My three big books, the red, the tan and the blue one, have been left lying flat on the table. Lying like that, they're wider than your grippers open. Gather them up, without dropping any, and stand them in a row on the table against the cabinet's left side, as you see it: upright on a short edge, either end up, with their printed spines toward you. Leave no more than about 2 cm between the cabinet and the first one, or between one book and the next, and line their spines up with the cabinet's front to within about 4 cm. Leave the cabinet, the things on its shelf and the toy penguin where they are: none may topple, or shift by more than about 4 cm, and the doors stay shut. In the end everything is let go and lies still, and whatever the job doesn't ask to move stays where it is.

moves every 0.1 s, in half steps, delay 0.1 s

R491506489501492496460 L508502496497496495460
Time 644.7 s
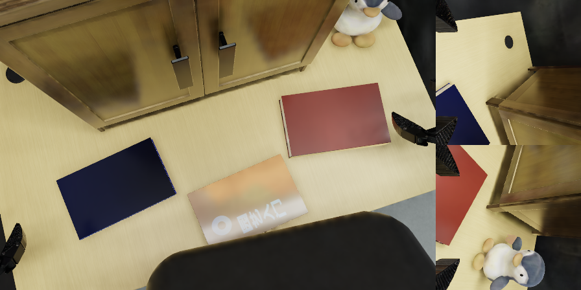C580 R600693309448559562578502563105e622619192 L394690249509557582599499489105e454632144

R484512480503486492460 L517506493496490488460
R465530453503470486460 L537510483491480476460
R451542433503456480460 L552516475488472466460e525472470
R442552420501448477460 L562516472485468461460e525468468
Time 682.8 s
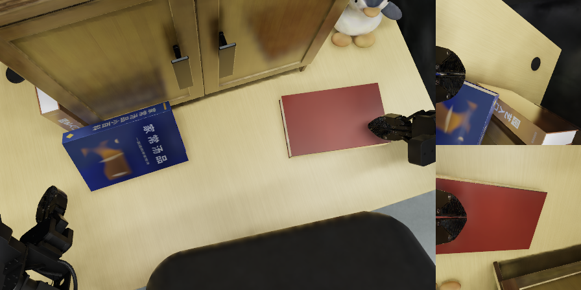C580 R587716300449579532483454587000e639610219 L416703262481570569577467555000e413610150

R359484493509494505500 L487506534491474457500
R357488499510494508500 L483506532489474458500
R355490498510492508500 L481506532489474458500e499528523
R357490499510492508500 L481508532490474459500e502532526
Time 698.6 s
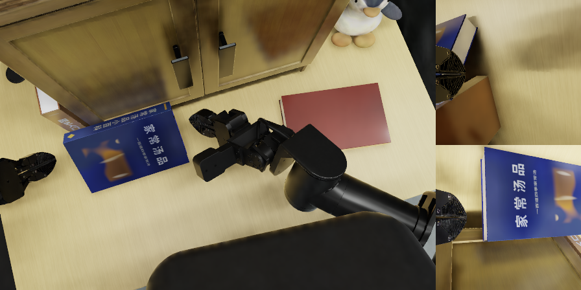C580 R488714303438568540477436573000e596649232 L409714279533583545472463588000e414632176

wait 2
R492506506 L504506506
R484510511 L508512513
R478510516 L511516518
R476510515 L510514520
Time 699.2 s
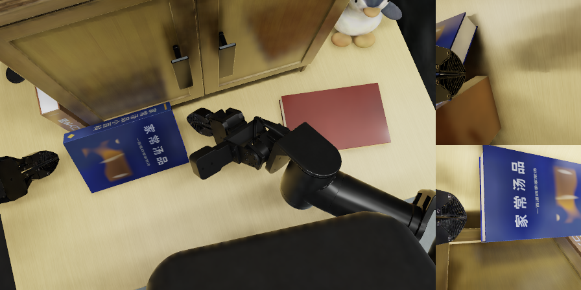C580 R485716305439568540477436573000e594650233 L410716281533583545472463589000e414633177

R477508511 L513510519
R477504505 L514508515
R475502498 L519504513
R477500494 L522502509
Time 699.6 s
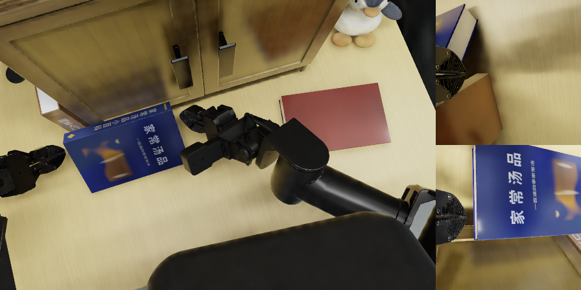C580 R481717306438568540477436573000e590651235 L413718284533583545472463589000e416635179

R477500494 L525498508
R477500494 L523500508
R481498494e496500513 L520500504
R484494491e503498511 L518498502
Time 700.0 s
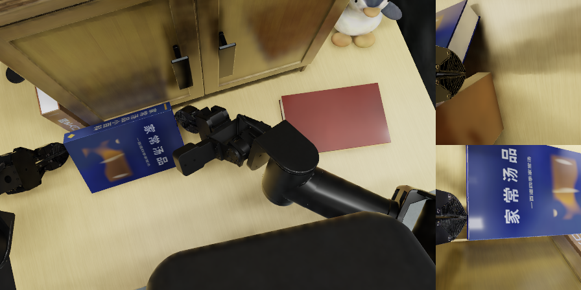C580 R479719307440569541477436573000e588652235 L414718285531584545472463588000e417636179

R489482475497496503500 L523488489499502496500
R494474462494496504500 L525480475498502493500
R499468447492494506500 L526472460496504492500
R504466436490494505500 L527470450494504494500
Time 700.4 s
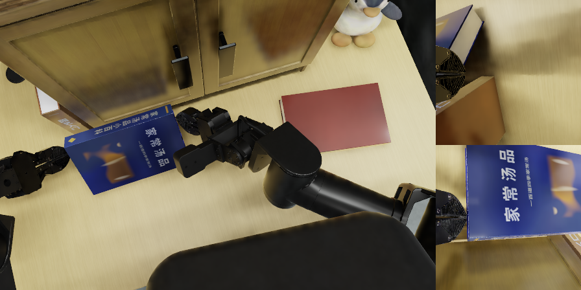C580 R481716303440570539476438575000e591651235 L416715280533584543471466589000e417634175

R509472429490494505500 L530476442494504494500
R508480431490494505500 L527484444494504494500
R502488450492496504500 L521492461496502494500e511496472
R500494456494496504500 L520498466496502494500e516500476
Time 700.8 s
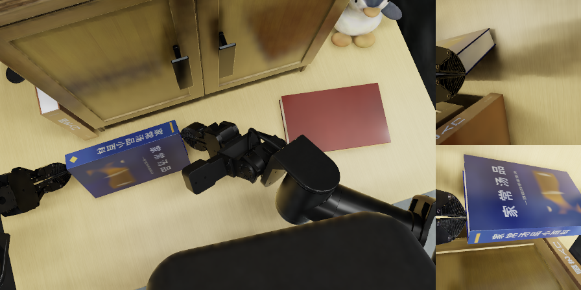C580 R484712293438571534476441577000e596649230 L419712271536585539471471591000e417631168

R500498456494496504500 L521500467
R501500454493496502500 L521500469497502497500
R500500462493496502500 L518500477
R496500467495496503500 L517500480499502496500
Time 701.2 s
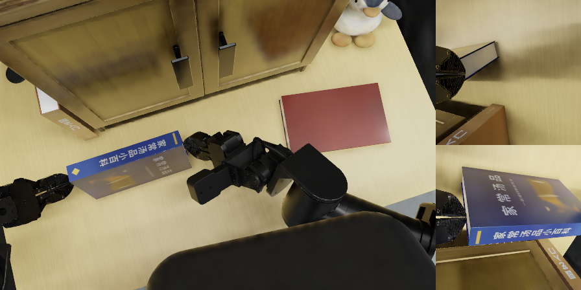C580 R485712287437571532475443578000e599648228 L421712265537585537470473592000e419630164

R496500469 L516500482
R495500471 L514502484499502497500
R495498471495498503500 L515502486
R496498473495498503500 L515500488499502497500e513506492
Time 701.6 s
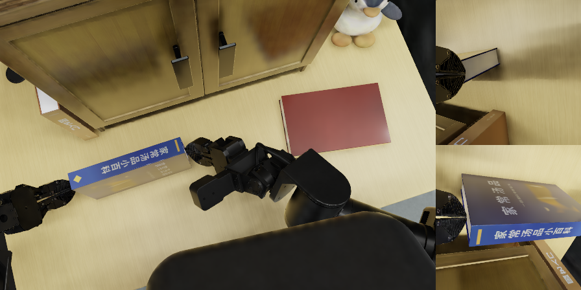C580 R486712285437571531475444579000e600648226 L422712262538585536471474592000e419630162

R494498473495496503500 L515500488e515508492
R494500475 L514500490499502496500
R494500479 L513500492
R494498481 L512500496
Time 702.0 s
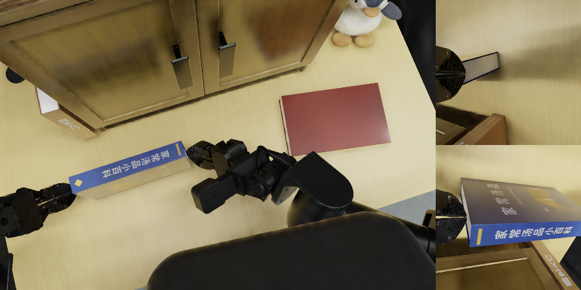C580 R487713283437571530475445579000e601648226 L422712261539585535470476592000e421630161

R491498482 L512500496
R491498484 L511500497
R491498484 L509500497
R491498484 L511500497
R491498484 L509500497
R491498484 L509500497
R491498484 L509500497
R491498484 L509500497
R491498484 L509500497
R491498484 L509500497
R491498484 L509500497
R491500484 L509502497
R491504484 L509504497
R491502484 L498504493
R491500484 L487504489
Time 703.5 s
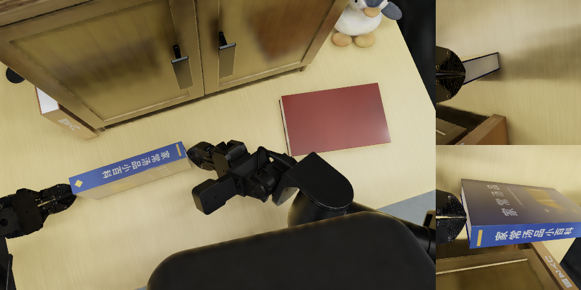C580 R487713283437572530475445579000e601647225 L423713260540585535471476592000e420630161

R491498484 L475502487
R492498487 L468500489
R494500492 L467500491
R497500495 L471500492e504504501
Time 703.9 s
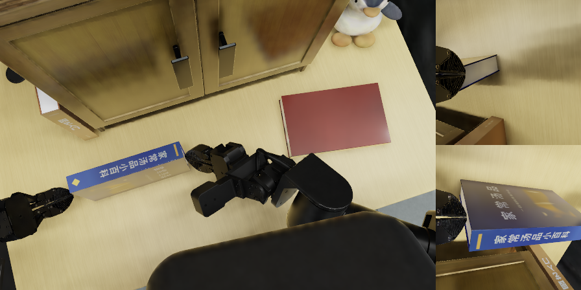C580 R486713281436571528474445580000e601647225 L419713258541584535471476593000e419629161

L475500494e508508501
L483500501
L488494504492498499540
R498500499 L494492504483498494540
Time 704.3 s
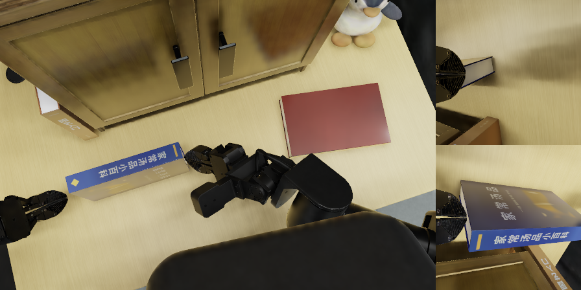C580 R486713281436571528474445580000e601648225 L417713256541585532470479593006e419630163

L497488509481498494540
R496500499 L497488508481498494540
L497490508481498494538
L497490508481498494527
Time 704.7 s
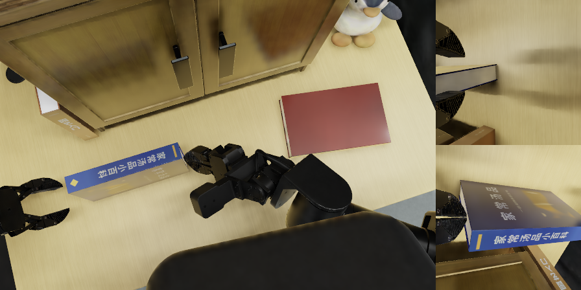C580 R485713280435571528474446580000e601648225 L418711257546586520469495595061e417631167

L494494506491498497514
L492496506497500501505
L493500502
L495500503
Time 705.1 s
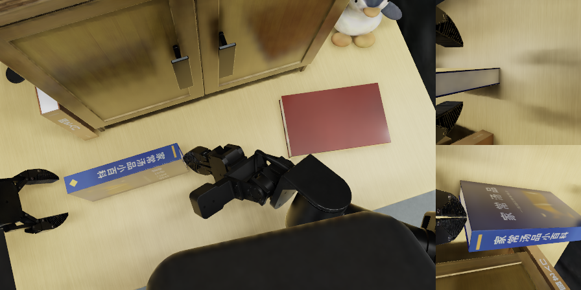C580 R485713280435571528474446580000e600648225 L418710258548586516469500595074e416631170

L493500502
L494500500
L496498501
hold
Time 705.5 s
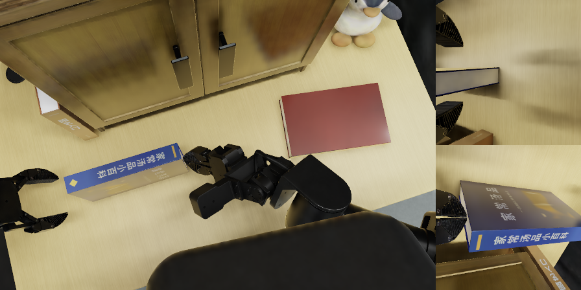C580 R485713280435571528474446580000e600648225 L417711258547587515468500595074e415631171

hold
hold
L506500508
L511500516500504500500
L540500524
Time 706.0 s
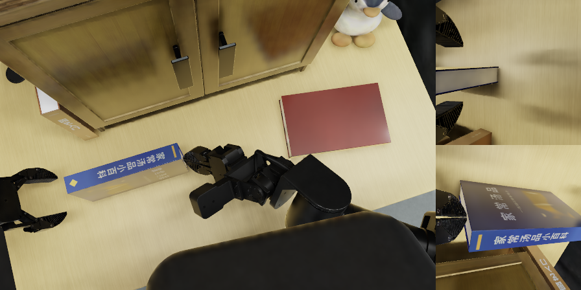C580 R485713280435571528474446580000e600648225 L418710259547587515469500595074e416632171

L563500527
L583500528e509510503
L587498529e509508505
L587498523
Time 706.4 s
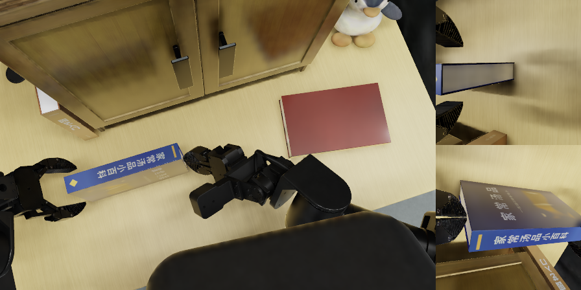C580 R485713280435571528474446580000e600648225 L431711264547587515469501595074e418635173

L589498525
L569498521
L549498516e499502510
L525500508501500498460e490494505
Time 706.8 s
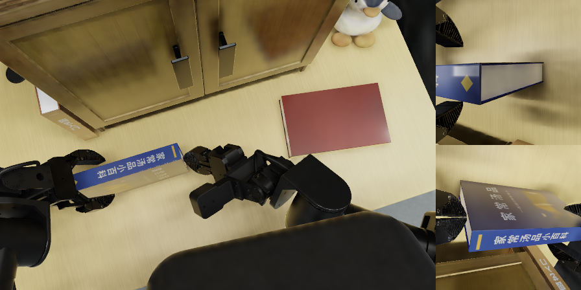C580 R485713280435571528474446580000e600648225 L444711268547587515469500595074e420637175

L510500501500502500460
L503500499500500500460
L502498501500500500460
L503500499500500500463
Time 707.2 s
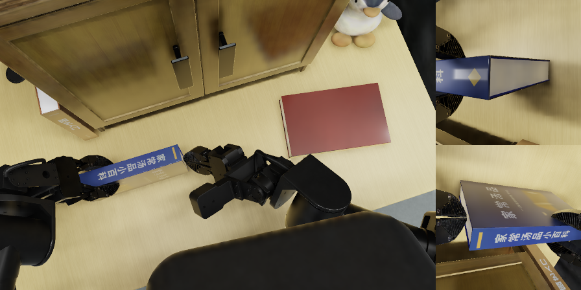C580 R485713280435571528474446580000e600648225 L445710269547587515470500595036e419636176

L503500499501500498465
L503500499501500498465
L503500499500500500465
hold
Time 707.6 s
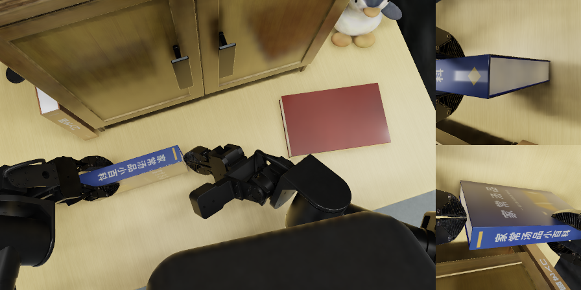C580 R485713280435571528474446580000e600648225 L445710269548587515470500595036e419636176

hold
R515500505
R530500510
R542500514
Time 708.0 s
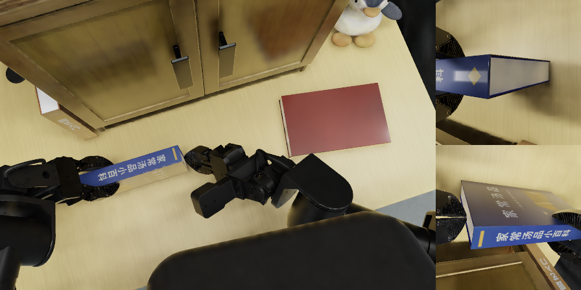C580 R487713281435571528474445580000e603646225 L445710269547587515470500595036e419636175

R543502510
R571506513498504499500 L500486500e483488501
R601510514497506497500 L500470500e480482497
R623512518496506494500 L491456495507508511490
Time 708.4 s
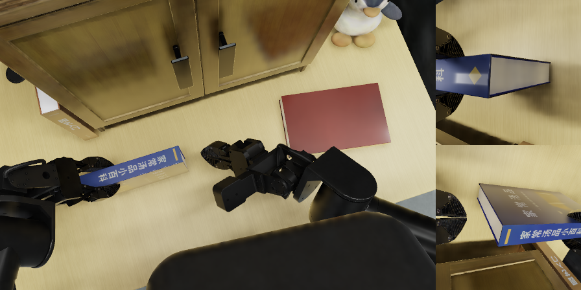C580 R501714284436572528476446581000e613641226 L445708268547587515469501595035e417634174

R625512516496506494500 L484450491516514520490
R631514518496506494500 L476454484522520528490
R632514516496506494500 L476460477525524534490
R633512519496506494500 L475466475527526534490
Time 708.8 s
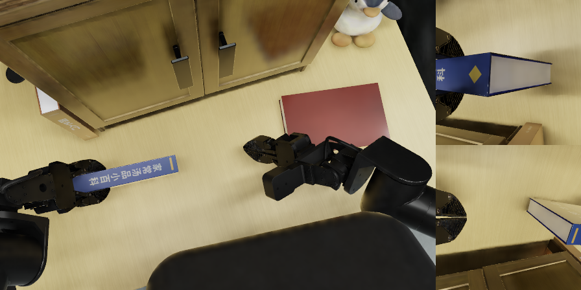C580 R525716288439574529478450584000e627628227 L441700265532592522484482597035e412626167

R632514516496506494500 L477466473525528534490
R633516517496506494500e546432503 L476468471524528535490
R634516515494506494500e539436504 L477470473524528535490
R635516518496506494500 L480476472522530535490
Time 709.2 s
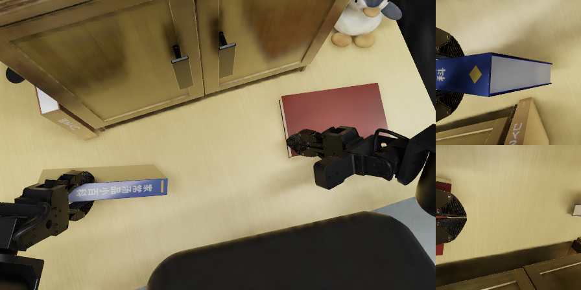C580 R551718291442576528481453586000e637614229 L436694260514593535510464593035e409613157

R633516519496506492500 L480478472520530534490
R634516515494506492500 L480480472520530536490
R632514516494506494500 L479482474520530536490
R633516517496506494500 L484488473518528535490
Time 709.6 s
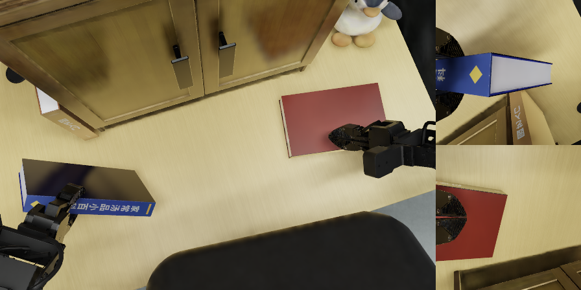C580 R576720295446579528482457588000e642605232 L432691254499588547540457581035e410603149

R633514517496508494500 L483490475517526537490
R635514518494508494500 L484494478515526537490
R633514519496506494500 L485498480515528537490
R620512521497506495500e495516509 L485504487517528537490
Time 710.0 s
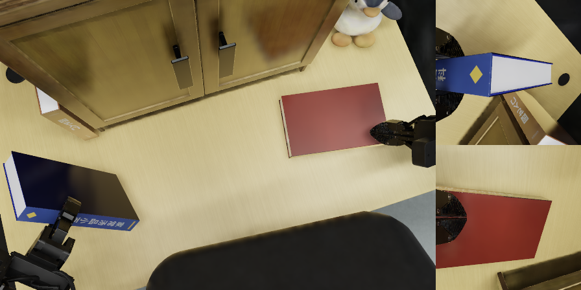C580 R602723298449581527485460590000e643602235 L428689250487580559567463564035e414597142

R604512518497506495500 L483510488515524539490
R571506513499506497500 L481516494515522539490
R546504509 L482516503517524537490
R520502504 L480520515519524538490
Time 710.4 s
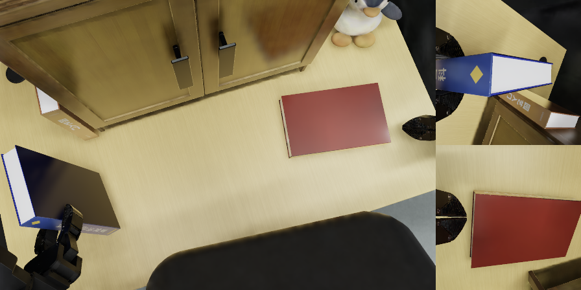C580 R617724300451583528487462591000e642605237 L425693248479568570586479546035e417599140

R508502503 L475520525519522538490
L472518539517518531490
L473514550515516526490
L477504545513510519490e513542511
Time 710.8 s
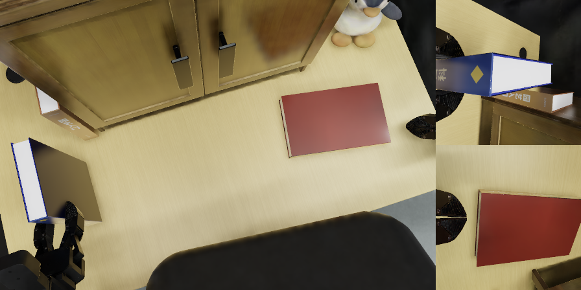C580 R618724301451583528487462591000e641606237 L421698253476555580595496531035e419606141

L482496534511506512490e515530505
L489494520506502506490
L492492512
L495490509
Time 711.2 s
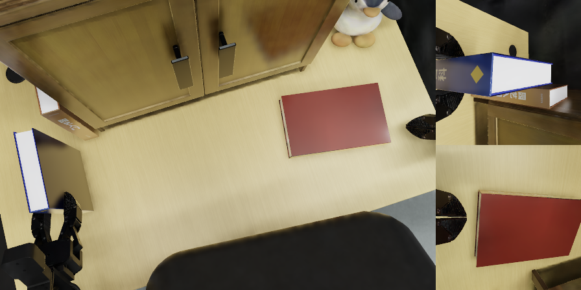C580 R618724301451583528487462591000e641606237 L420699256476552582596500528035e421610142

L495490509
L495490509
L495490509
L496490507
L496492505
L496496505
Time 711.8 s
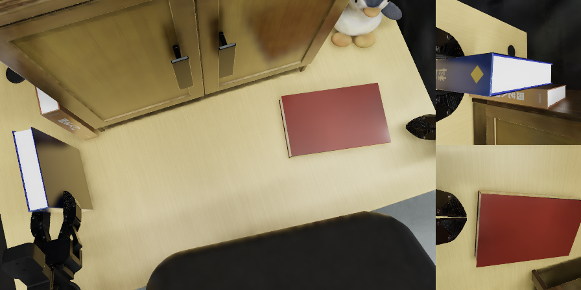C580 R618724301451583528487462592000e641606237 L420698257476551583596500528035e421610142

L499496504
hold
hold
hold
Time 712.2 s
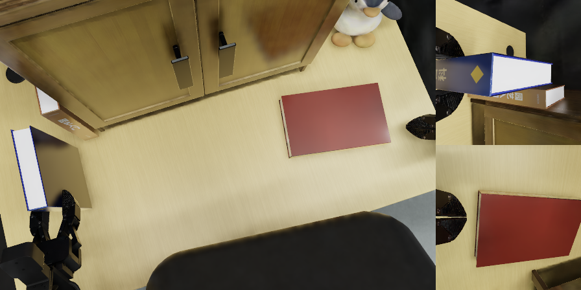C580 R618724301451583528487462592000e641606237 L419698258475550583596500528035e421612143

L494504530
L487506559
L485506569
L485508569
L487512570
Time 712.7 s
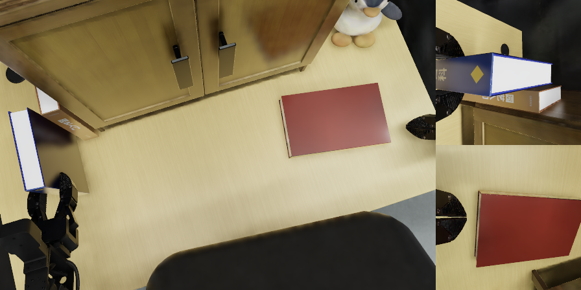C580 R618724301451583528487462592000e641606237 L417699270475550583596500528035e420618148

L488508561502500501490e511544531
L487506563e512546534
L487512565
L487508570
